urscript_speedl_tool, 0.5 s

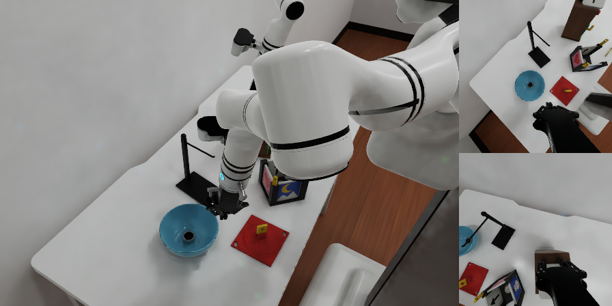R 67 619 900, -27 96 5, 20 1 98, 39. L -5 613 460, -13 98 16, 97 10 20, 3. Camera 799, 1 68 73, 100 -1 0

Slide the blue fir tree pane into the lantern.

speedl(in_tool([-0.017, -0.002, -0.007, 0.00, 0.00, 0.00]), a=5) # right
rq_move(94) # right
speedl(in_tool([0.000, 0.000, 0.000, 0.00, 0.00, 0.00]), a=5) # left
rq_move(241) # left
